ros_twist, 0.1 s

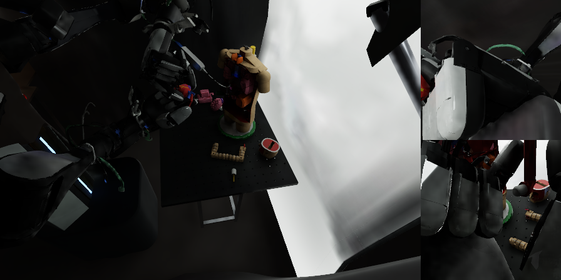R 393 -130 264, 82 -55 -13, -54 -83 11, 22, tips 52 103 73, 53 56 77, 28 80 14, 41 79 -2, 54 79 -14. L 386 -109 301, 12 -21 -97, -62 -78 9, 37, tips 38 -105 75, 39 -42 77, 23 -73 15, 37 -72 0, 52 -72 -12. Camera 352 -564 630, 14 64 -76, 97 -23 -2

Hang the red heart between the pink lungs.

right_twist: {linear: {x: -0.046, y: 0.030, z: -0.009}, angular: {x: 0.00, y: 0.00, z: 0.00}}
right_gripper: {position: 0.030}
right_thumb: {thumb_x: 0.000, thumb_y: 0.000, thumb_z: 0.000}
right_index: {index_x: 0.000, index_y: 0.000, index_z: 0.000}
right_middle: {middle_x: 0.000, middle_y: 0.000, middle_z: 0.000}
right_ring: {ring_x: 0.000, ring_y: 0.000, ring_z: 0.000}
right_little: {little_x: 0.000, little_y: 0.000, little_z: 0.000}
left_twist: {linear: {x: -0.002, y: 0.010, z: -0.015}, angular: {x: 0.03, y: -0.02, z: 0.00}}
left_gripper: {position: 0.019}
left_thumb: {thumb_x: 0.000, thumb_y: 0.000, thumb_z: 0.000}
left_index: {index_x: 0.000, index_y: 0.000, index_z: 0.000}
left_middle: {middle_x: 0.000, middle_y: 0.000, middle_z: 0.000}
left_ring: {ring_x: 0.000, ring_y: 0.000, ring_z: 0.000}
left_little: {little_x: 0.000, little_y: 0.000, little_z: 0.000}
